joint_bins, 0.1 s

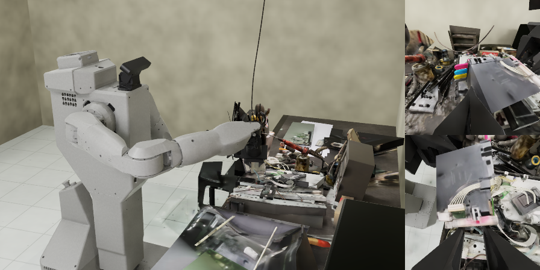R joints -90 -31 87 84 -35 -33 68, 630 56 151, -9 52 -85, 97 23 4, 31. L joints 9 33 -19 -131 51 37 -44, 579 174 142, 98 -7 -17, -6 -100 5, 0. Torso joints -555. Base. Camera 1118 -1645 920, -37 87 -34, 92 39 0

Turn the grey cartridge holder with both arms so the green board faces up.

129 124 127 135 133 131 118 91 128 130 126 128 124 123 133 0 128 128 128 128
